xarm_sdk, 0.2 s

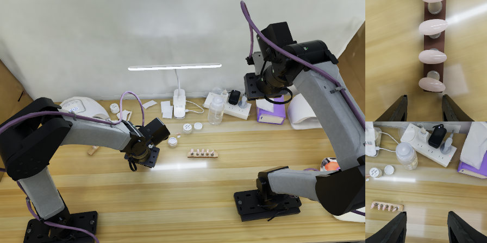R 234 -286 279, 48 0 -88, 0 -100 0, 39. L 207 64 21, 32 -1 -95, -38 -92 -11, 32. Camera -222 -15 781, 60 -8 -79, -13 -99 0
right.set_servo_cartesian([234.1, -286.1, 279.1, 179.7, -28.7, 0.3])
right.set_gripper_position(367)
left.set_servo_cartesian([207.1, 63.5, 21.2, -173.1, -17.5, -24.4])
left.set_gripper_position(299)

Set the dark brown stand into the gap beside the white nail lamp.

right.set_servo_cartesian([222.9, -265.1, 266.6, 179.7, -31.1, -4.9])
right.set_gripper_position(356)
left.set_servo_cartesian([208.8, 57.0, 62.8, -174.6, -19.8, -23.9])
left.set_gripper_position(308)
